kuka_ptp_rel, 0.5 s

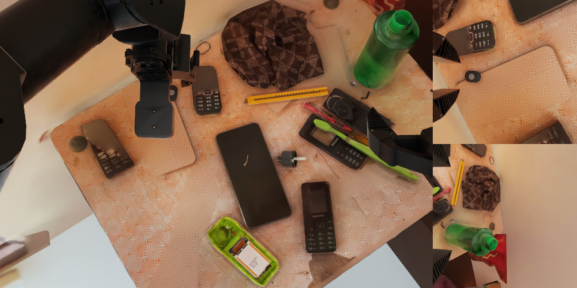R joints 23 -15 -14 -162 -39 79 -15, 369 -236 224, 82 9 -57, 13 -99 3, 94. L joints -89 5 -123 -48 -36 -43 -31, 540 45 55, 19 -5 -98, 24 97 -1, 34. Camera 153 52 850, 31 -7 -95, -21 -98 0

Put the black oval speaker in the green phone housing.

L: PTP_REL {A1 4.18, A2 -3.56, A3 -2.30, A4 6.97, A5 -4.98, A6 -0.32, A7 6.50}
L: GRIP(32.7)
